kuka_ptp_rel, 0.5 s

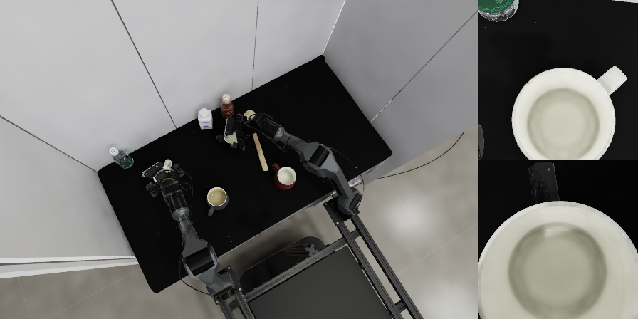R joints 22 129 -117 11 59 -32, 490 -53 83, 28 34 -90, 78 -63 1, 87. L joints -6 102 -82 12 38 -20, 480 292 132, 58 8 -81, 13 -99 0, 100. Camera 63 186 1414, 24 -15 -96, -52 -85 0

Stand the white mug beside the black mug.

R: PTP_REL {A1 0.09, A2 0.16, A3 -0.39, A4 -0.20, A5 0.11, A6 0.35}
R: GRIP(69.8)
